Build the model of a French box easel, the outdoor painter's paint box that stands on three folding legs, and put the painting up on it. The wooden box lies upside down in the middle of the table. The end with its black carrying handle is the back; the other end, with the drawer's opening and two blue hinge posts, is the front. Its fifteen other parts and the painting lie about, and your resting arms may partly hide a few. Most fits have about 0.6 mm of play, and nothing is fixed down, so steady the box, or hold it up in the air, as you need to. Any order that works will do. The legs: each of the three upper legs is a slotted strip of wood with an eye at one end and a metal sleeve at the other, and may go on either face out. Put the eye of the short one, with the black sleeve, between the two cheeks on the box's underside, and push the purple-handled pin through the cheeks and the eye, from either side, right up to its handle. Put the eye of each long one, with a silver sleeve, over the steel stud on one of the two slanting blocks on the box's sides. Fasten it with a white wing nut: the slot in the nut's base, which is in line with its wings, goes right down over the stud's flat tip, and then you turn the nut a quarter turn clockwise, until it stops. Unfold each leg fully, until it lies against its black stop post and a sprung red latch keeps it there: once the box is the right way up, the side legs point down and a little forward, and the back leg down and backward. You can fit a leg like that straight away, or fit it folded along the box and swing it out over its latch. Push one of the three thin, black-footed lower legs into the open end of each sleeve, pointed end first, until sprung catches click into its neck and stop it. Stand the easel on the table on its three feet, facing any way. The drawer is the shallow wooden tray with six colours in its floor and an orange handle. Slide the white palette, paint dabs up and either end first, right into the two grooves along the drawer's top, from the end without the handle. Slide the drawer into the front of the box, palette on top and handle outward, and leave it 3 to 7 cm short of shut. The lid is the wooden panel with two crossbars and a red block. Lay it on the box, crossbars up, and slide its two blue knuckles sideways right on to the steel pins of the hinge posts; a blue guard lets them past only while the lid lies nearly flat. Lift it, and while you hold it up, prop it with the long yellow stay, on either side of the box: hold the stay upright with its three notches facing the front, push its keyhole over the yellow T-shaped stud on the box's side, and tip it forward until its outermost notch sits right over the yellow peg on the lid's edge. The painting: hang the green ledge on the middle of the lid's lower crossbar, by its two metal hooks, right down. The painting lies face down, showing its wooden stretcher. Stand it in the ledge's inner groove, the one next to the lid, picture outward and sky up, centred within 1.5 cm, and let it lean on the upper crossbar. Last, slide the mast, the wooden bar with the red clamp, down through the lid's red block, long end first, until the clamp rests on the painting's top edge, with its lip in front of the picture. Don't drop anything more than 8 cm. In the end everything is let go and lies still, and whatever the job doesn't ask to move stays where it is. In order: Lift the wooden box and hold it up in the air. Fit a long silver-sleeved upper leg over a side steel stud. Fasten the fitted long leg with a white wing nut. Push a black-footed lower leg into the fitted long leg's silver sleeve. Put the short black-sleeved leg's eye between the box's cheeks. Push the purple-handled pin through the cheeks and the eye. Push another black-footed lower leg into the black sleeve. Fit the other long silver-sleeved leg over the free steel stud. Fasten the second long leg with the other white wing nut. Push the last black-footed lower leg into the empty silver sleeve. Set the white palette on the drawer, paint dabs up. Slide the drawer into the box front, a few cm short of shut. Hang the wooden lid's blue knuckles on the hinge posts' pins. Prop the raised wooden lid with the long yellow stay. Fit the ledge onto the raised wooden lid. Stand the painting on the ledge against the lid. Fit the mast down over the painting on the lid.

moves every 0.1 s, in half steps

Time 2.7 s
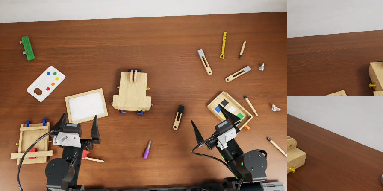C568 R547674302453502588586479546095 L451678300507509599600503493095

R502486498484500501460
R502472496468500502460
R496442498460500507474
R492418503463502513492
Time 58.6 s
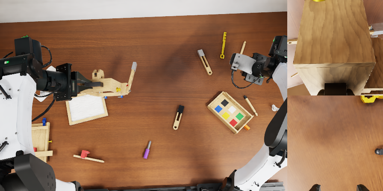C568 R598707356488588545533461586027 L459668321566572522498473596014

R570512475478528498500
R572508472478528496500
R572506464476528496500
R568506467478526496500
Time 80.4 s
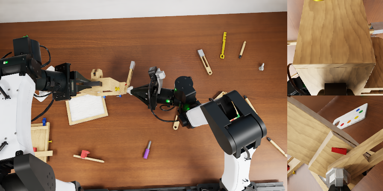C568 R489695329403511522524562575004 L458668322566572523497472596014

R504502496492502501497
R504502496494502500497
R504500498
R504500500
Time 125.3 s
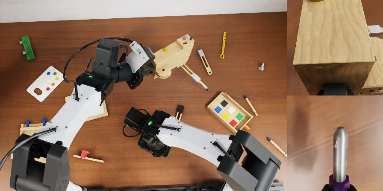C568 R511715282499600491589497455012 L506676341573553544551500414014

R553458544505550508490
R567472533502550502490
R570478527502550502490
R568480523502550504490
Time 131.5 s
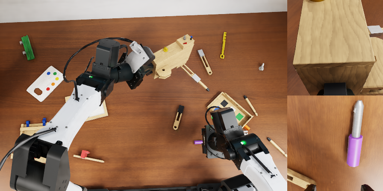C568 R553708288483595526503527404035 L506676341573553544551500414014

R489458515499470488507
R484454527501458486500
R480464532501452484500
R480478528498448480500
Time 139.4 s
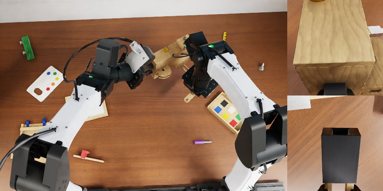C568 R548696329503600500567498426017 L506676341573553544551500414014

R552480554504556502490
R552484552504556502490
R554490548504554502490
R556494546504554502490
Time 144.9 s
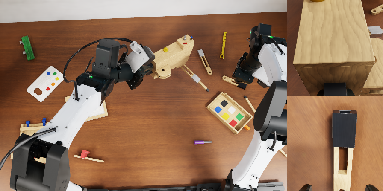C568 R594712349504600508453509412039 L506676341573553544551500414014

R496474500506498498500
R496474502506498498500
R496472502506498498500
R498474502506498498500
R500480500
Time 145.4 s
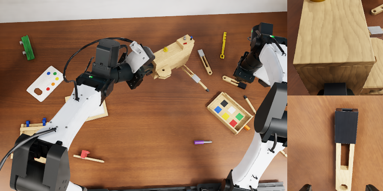C568 R595709349505599510453511412039 L506676341573553544551500414014

R500490498
hold
hold
hold
R502498496498484504500
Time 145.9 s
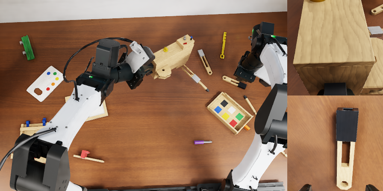C568 R595708349505599511454512412040 L506676341573553544551500414014

R506492494496468506500
R504492496497454508500
R504492500499448512500
R503492510505446514500
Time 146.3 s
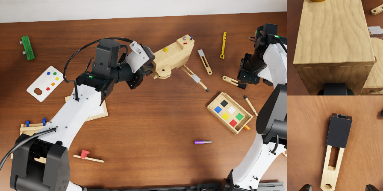C568 R596708346501600507471507405040 L506676341573553544551500414014

R501494512505444516500
R499498510505442516500
R499502510507442515500
R499508508507442515500
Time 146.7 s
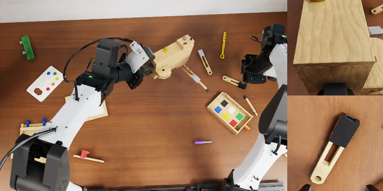C568 R597707346495599508497508400040 L506676341573553544551500414014

R498510506505442518500
R498512506507442517500
R499514510509442517500
R497516510509442517500
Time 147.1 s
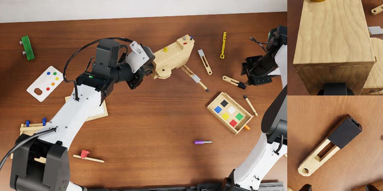C568 R597707344488599508523511403040 L506676341573553544551500414014

R497516508511442519500
R497514510513442519500
R499512508515444519500
R499512510517444519500
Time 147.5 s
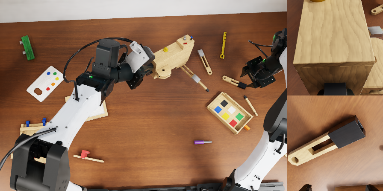C568 R598708344480598508547517413040 L506676341573553544551500414014

R497512510517444519500
R497512510519444519500
R497512512521444518500
R499510512523446518500
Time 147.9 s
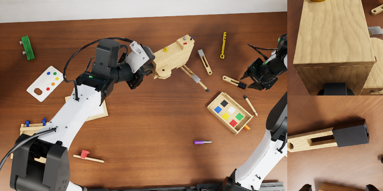C568 R598709343472596509567526430040 L506676341573553544551500414014

R499510512524446520500
R499508514526446520500
R499508514530448520500
R499508514531448518500
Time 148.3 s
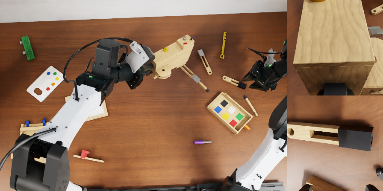C568 R599709342465593510580536452040 L506676341573553544551500414014

R497508514531448518500
R497510512531450518500
R497510512532450520500
R499506514536452519500
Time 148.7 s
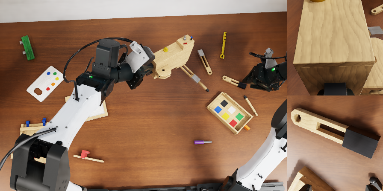C568 R600709342458590512587544477040 L506676341573553544551500414014

R499504516537452517500
R499502516539454517500
R499502516539454517500
R501504516541454517500
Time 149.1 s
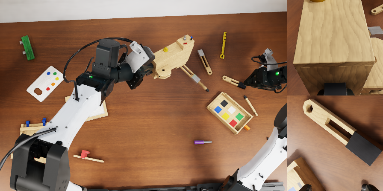C568 R600709341451586516587549504040 L506676341573553544551500414014

R501504518543456515500
R501502518545458515500
R501500518545458515500
R501502516545460515500
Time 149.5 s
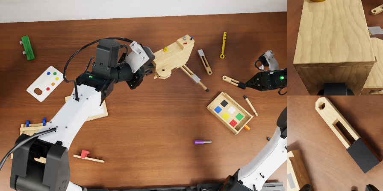C568 R601709341445581520582548531040 L506676341573553544551500414014

R503502516547460514500
R503500516549462512500
R505500518549462512500
R505500518549464510500
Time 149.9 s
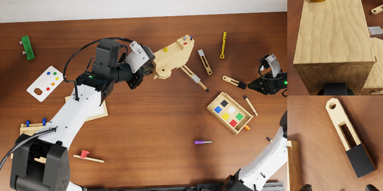C568 R603708341440576524573541555040 L506676341573553544551500414014

R505502518551464510500
R505498518553466510500
R505498518553468510500
R507498517555470508500
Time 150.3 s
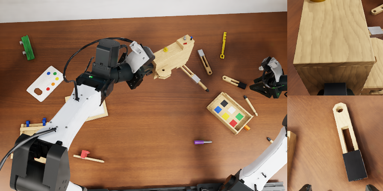C568 R604708341435570529561526574040 L506676341573553544551500414014

R507498517555470508500
R505502518555472506500
R504506520555472506500
R501506518541482507500
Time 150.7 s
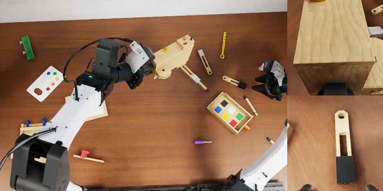C568 R605707341431565534549507587040 L506676341573553544551500414014

R499506516527490510500
R499506514517496511500
R499508514511500511500
R499508512509502511500
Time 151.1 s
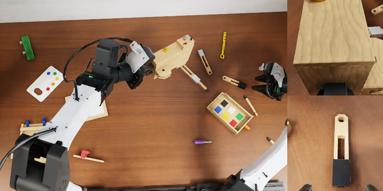C568 R605707342430562535545500589040 L506676341573553544551500414014

R501508512507504512500
R501504510505504510500
R501500508505502508500
R503496508
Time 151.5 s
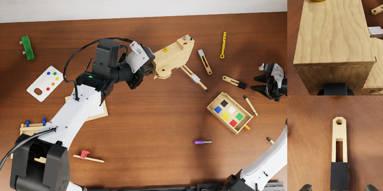C568 R605709343428558537546501589040 L506676341573553544551500414014

R502496506
R502496502
hold
hold
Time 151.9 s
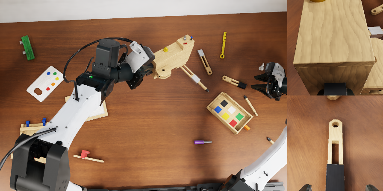C568 R605708343427557538546500589040 L506676341573553544551500414014

hold
hold
hold
R479520510
R463536517
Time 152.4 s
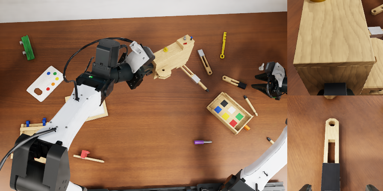C568 R606709345429558540547496588040 L506676341573553544551500414014

R457538511494500502500
R444534506488500507500
R448532508490500505500
R452530506490502507500
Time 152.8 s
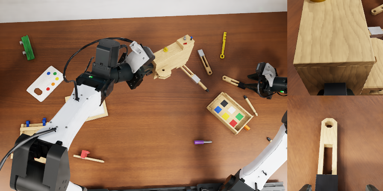C568 R601715348429559539546496589040 L506676341573553544551500414014

R456526503490502507500
R462522501490502507500
R470514496492500507500
R472516496492500507500
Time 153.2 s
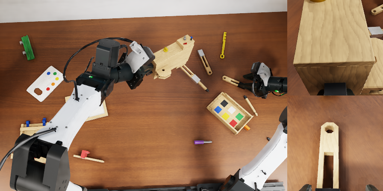C568 R598717349429559539547498588040 L506676341573553544551500414014

R474520496494500504500
R472522496494500504500
R469524494492500507500
R469524494492500507500
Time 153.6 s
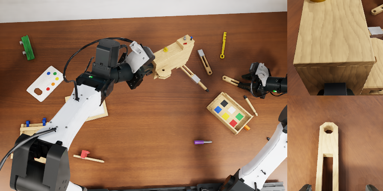C568 R597718349429559539547497588040 L506676341573553544551500414014

R471524494492500507500
R473518492492498505500
R475514492492498505500
R477512494494498504500
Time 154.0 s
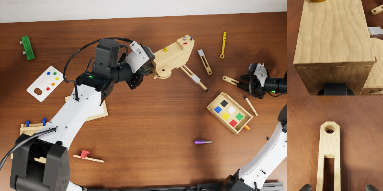C568 R596720349429559539547498588040 L506676341573553544551500414014

R479512494494498504500
R479512494494498504500
R481510493
R490506495
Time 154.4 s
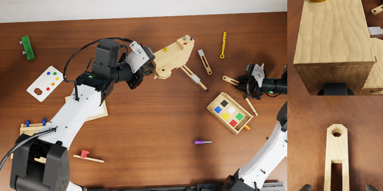C568 R594721349428559537546501589040 L506676341573553544551500414014

R496502498
hold
hold
R500500500500500500461
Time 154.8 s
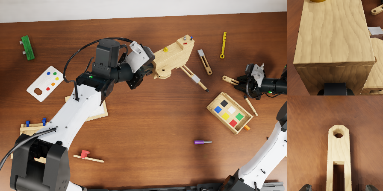C568 R594721349428558537546501589029 L506676341573553544551500414014

R500500500502500500461
R500500500500500500483
R500500498500500500482
R502500500500500498482
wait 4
R502476498
R502452498
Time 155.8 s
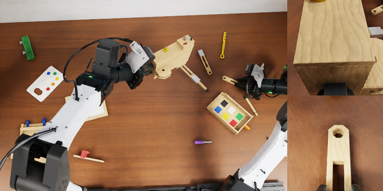C568 R593721348427558536546503589019 L506676341573553544551500414014

R504410498499500492490
R514370505503498484490
R490350507498496472490
R464356505493494464490
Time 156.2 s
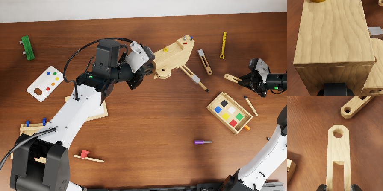C568 R591707345428563530545509589019 L506676341573553544551500414014

R439390493481496465490
R437420487477502466490
R455444483478506470490
R454454473477512468490
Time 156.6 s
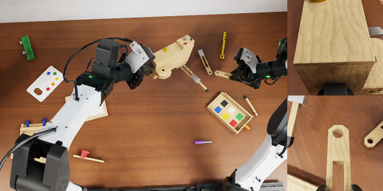C568 R578696343437575520543512589019 L506676341573553544551500414014

R449462466477514466490
R456466469482514469490
R456466469483518467490
R455470463485522463490
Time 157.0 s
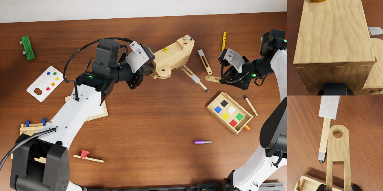C568 R567693338449585512549517586019 L506676341573553544551500414014

R464474469489520467490
R463470467493524464490
R463474463495530462490
R473476468498526468490
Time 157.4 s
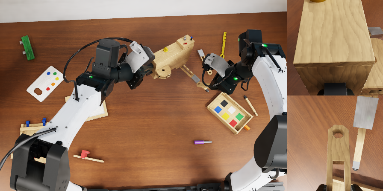C568 R557691331464593509557514581019 L506676341573553544551500414014

R472474470506532467490
R471476468509536463490
R465476459513542463490
R467472462521546464490
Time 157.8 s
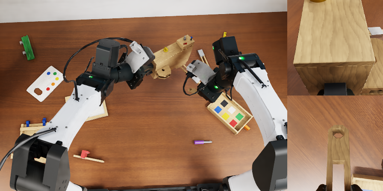C568 R548690324481597515567502574019 L506676341573553544551500414014

R477472468530552470490
R482472471534554475490
R486470477537554483490
R489470481541554489490
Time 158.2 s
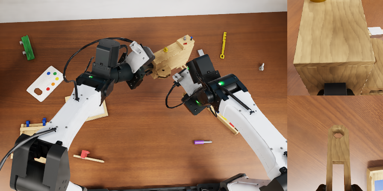C568 R540689318495595530579485560019 L506676341573553544551500414014

R489468487544552495490
R489468487544552501490
R489464493547550506490
R487464493547548510490
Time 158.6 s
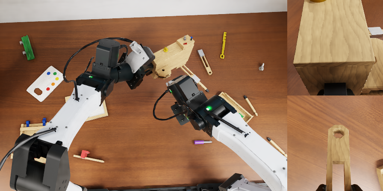C568 R534687314501588548589477540019 L506676341573553544551500414014

R488462497545546517490
R488460499546544521490
R486458501544542525490
R484458501544540529490
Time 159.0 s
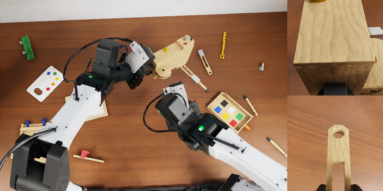C568 R528685312500578563596482522019 L506676341573553544551500414014

R479458508543538533490
R475456512541536533490
R491462513530530524490
R496468520523524514490
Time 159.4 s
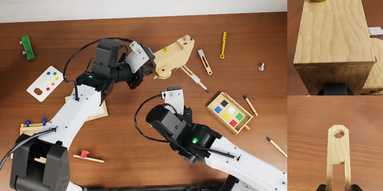C568 R521682312496567574600496509019 L506676341573553544551500414014

R496476526519520511490
R490478529517514507490
R490476527514512505490
R492472525514510505490
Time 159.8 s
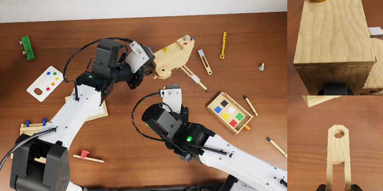C568 R519683314497565576600499504019 L506676341573553544551500414014

R490466523515510507490
R488462523517510507490
R486462525517508507490
R484458527517508507490
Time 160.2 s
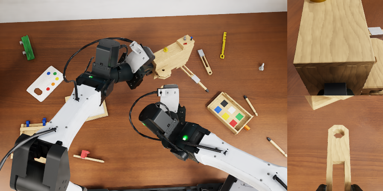C568 R517684316497564577600501503019 L506676341573553544551500414014

R490456525515508507490
R494456521514508505490
R497456518514508505490
R497456518514508505490
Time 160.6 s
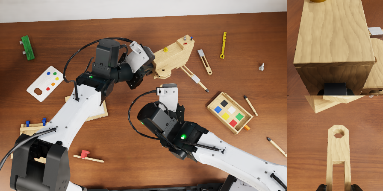C568 R517684316498563578600501502019 L506676341573553544551500414014

R497456518514506505490
R497456516514506505490
R499466512510506503490
R501478508506504502490
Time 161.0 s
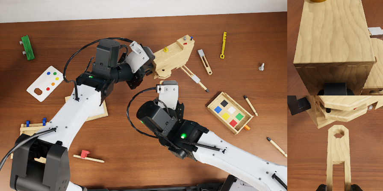C568 R516679318498559581600503500019 L506676341573553544551500414014

R502488504
R502496500
hold
hold
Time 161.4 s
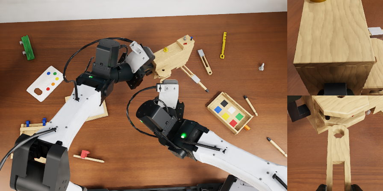C568 R516678319499558581600503499019 L506676341573553544551500414014

R504498502
R506498506
R507496508
R505496508
R503496508
R502496506
R500496506
R500498506
R500498506
